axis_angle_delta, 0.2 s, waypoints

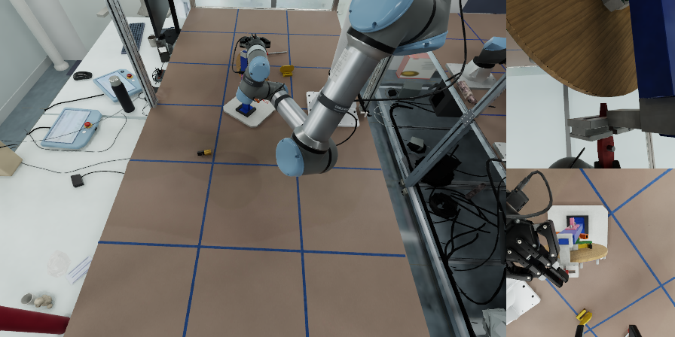R 486 -49 558, -12 -18 -98, 80 -60 1, 45. L 423 -9 401, 11 -98 -13, 99 11 6, 13. Camera 383 1114 1006, 2 -57 -82, -100 -4 0

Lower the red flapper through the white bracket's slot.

right position: 0.0 0.0 0.0; gripper: 4.4
left position: -0.1 0.1 -1.1; gripper: 0.0
